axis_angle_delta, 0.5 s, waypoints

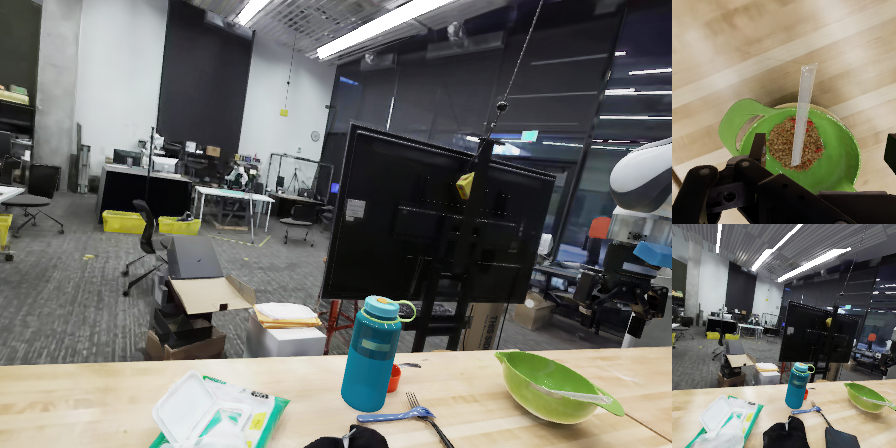R 480 -250 245, -1 0 -100, 45 89 0, 88. Camera 201 499 419, 88 -45 -12, -43 -88 19

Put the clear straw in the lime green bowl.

position: -0.2 0.0 0.3; rotation: -0.84 -0.53 -0.11 0.3
